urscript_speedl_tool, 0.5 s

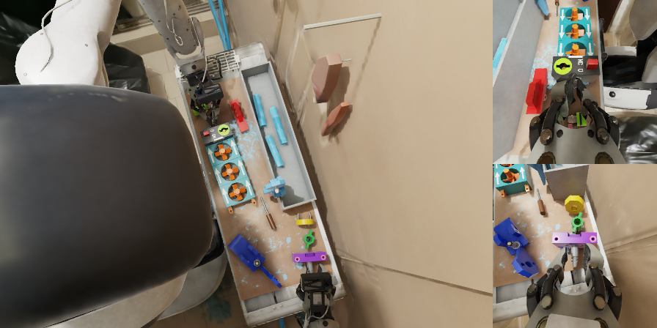R 174 1004 -92, -4 58 82, 100 -1 6, 29. L -99 1012 316, 29 50 -81, -94 0 -34, 0. Camera 1056, 0 98 19, 100 0 0

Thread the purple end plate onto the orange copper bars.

speedl(in_tool([-0.023, 0.000, 0.016, 0.01, 0.01, 0.01]), a=5) # right
rq_move(191) # right
speedl(in_tool([0.004, 0.000, 0.005, 0.00, 0.01, 0.00]), a=5) # left
rq_move(255) # left
